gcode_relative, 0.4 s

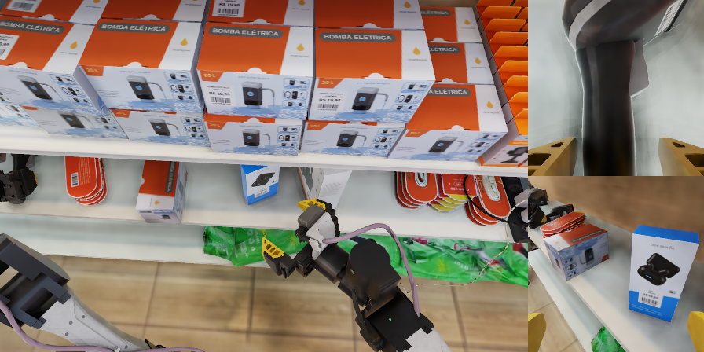R 270 8 155, 64 75 -18, 76 -65 0, 94. L 390 656 34, 66 9 -75, 18 -98 5, 51. Camera 49 35 756, 47 3 -88, 6 -100 0

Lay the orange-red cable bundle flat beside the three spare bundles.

T1 G91 G1 X0.0 Y0.0 Z0.0 A0.0 B0.0 C0.0 S93.9
T2 G91 G1 X-24.7 Y-26.4 Z20.1 A-2.8 B-3.6 C0.3 S51.7
